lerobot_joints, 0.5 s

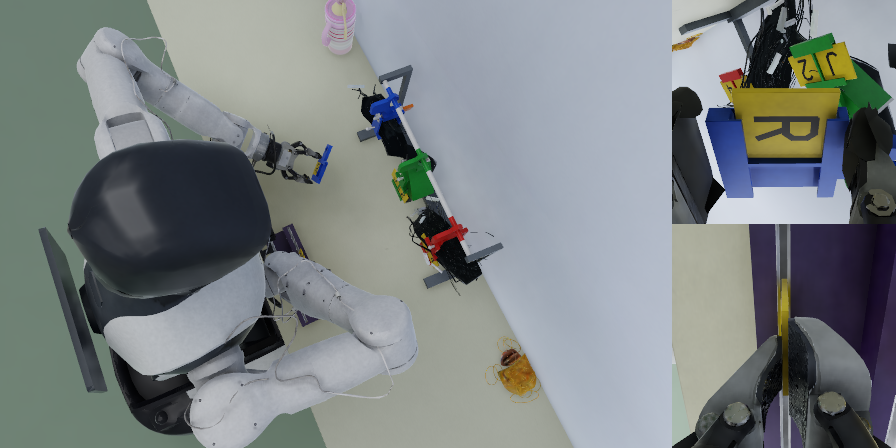R joints 9 -88 -46 -120 -2 29 33, 150 28 55, 0 26 -97, 100 2 1, 2. L joints 94 -17 -46 -112 -116 -11 -14, 338 236 112, 71 -55 -43, 70 63 35, 60. Camera 193 -221 1330, 11 23 -97, 92 -40 1
{"right_j1.pos": 8.6, "right_j2.pos": -88.3, "right_j3.pos": -45.7, "right_j4.pos": -119.9, "right_j5.pos": -2.0, "right_j6.pos": 28.9, "right_j7.pos": 33.3, "right_grip.pos": 2, "left_j1.pos": 94.2, "left_j2.pos": -16.7, "left_j3.pos": -46.2, "left_j4.pos": -111.8, "left_j5.pos": -115.8, "left_j6.pos": -11.1, "left_j7.pos": -14.3, "left_grip.pos": 50}

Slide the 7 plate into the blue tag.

{"right_j1.pos": 9.9, "right_j2.pos": -88.0, "right_j3.pos": -44.5, "right_j4.pos": -121.5, "right_j5.pos": -1.2, "right_j6.pos": 29.4, "right_j7.pos": 34.3, "right_grip.pos": 0, "left_j1.pos": 94.2, "left_j2.pos": -16.7, "left_j3.pos": -46.2, "left_j4.pos": -111.8, "left_j5.pos": -115.8, "left_j6.pos": -11.1, "left_j7.pos": -14.3, "left_grip.pos": 17}
